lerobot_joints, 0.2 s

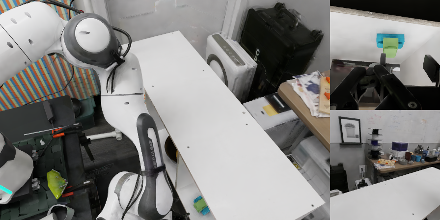R joints -155 -81 138 -124 154 104 -142, 484 -189 91, 70 18 -69, -26 97 -1, 60. Camera 339 -445 974, 20 61 -77, 95 -31 0
{"j1.pos": -154.9, "j2.pos": -80.7, "j3.pos": 138.2, "j4.pos": -123.9, "j5.pos": 153.9, "j6.pos": 104.3, "j7.pos": -141.6, "grip.pos": 67}

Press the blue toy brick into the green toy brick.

{"j1.pos": -155.2, "j2.pos": -81.0, "j3.pos": 138.3, "j4.pos": -123.5, "j5.pos": 154.6, "j6.pos": 104.2, "j7.pos": -141.8, "grip.pos": 67}
